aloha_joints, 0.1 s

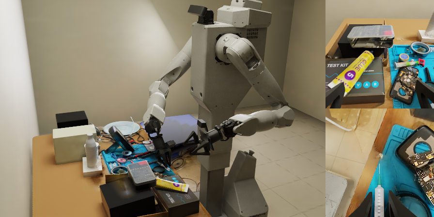R joints -43 -5 78 73 -4 -30 52, 428 295 32, -20 56 -81, 94 33 0, 21. L joints -38 12 33 -126 22 25 20, 386 463 198, 95 -1 -33, 0 -100 1, 89. Camera 966 1697 884, -32 -88 -34, -94 34 0
[-0.656, 0.213, 0.581, -2.198, 0.390, 0.432, 0.350, 0.99, -0.759, -0.095, 1.368, 1.281, -0.065, -0.528, 0.902, 0.23]

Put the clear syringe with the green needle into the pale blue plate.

[-0.656, 0.213, 0.581, -2.198, 0.390, 0.432, 0.350, 0.99, -0.750, -0.089, 1.369, 1.267, -0.064, -0.516, 0.893, 0.25]
